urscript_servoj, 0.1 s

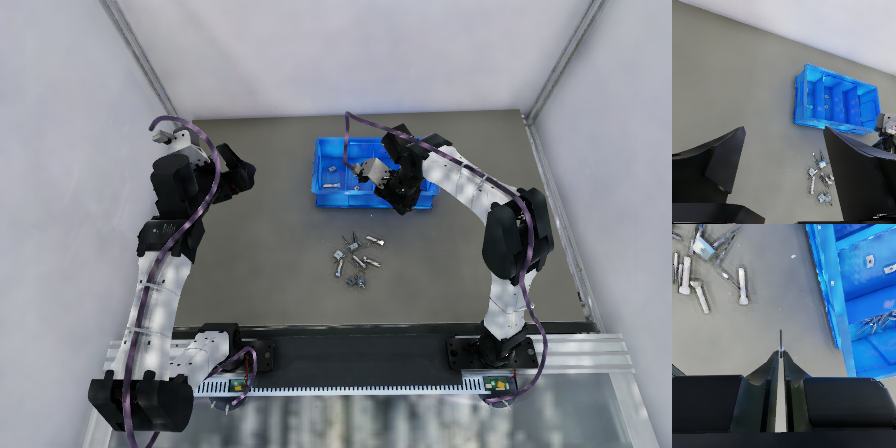R joints 28 110 93 -61 -8 -36, 340 -114 114, 11 25 -96, 91 -40 0, 4. L joints -2 56 59 -25 7 -23, 332 267 300, 92 -14 -37, 2 -92 39, 84. Camera -149 21 952, 47 3 -88, -1 -100 -4
servoj([0.4910, 1.9135, 1.6219, -1.0648, -0.1431, -0.6368]) # right
rq_move(243) # right
servoj([-0.0306, 0.9768, 1.0220, -0.4333, 0.1184, -0.3940]) # left
rq_move(0) # left

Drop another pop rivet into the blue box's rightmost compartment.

servoj([0.3505, 1.9073, 1.6580, -0.9904, -0.1367, -0.4099]) # right
rq_move(255) # right
